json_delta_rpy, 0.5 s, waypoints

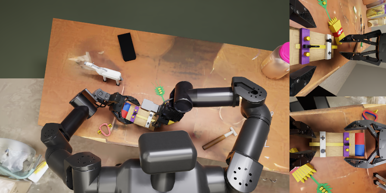R 304 -13 85, 9 23 -97, 94 -35 0, 35. L 338 81 51, -30 -81 -50, -94 35 1, 99. Camera 13 58 1315, 32 -1 -95, -1 -100 1

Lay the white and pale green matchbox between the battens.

{"right": {"position": {"x": 4.7, "y": -1.9, "z": -0.2}, "rotation": {"roll": 0.5, "pitch": 0.1, "yaw": -2.1}, "grip": 0.35}, "left": {"position": {"x": 2.4, "y": 1.6, "z": 28.2}, "rotation": {"roll": -0.5, "pitch": -0.6, "yaw": -0.2}, "grip": 0.97}}
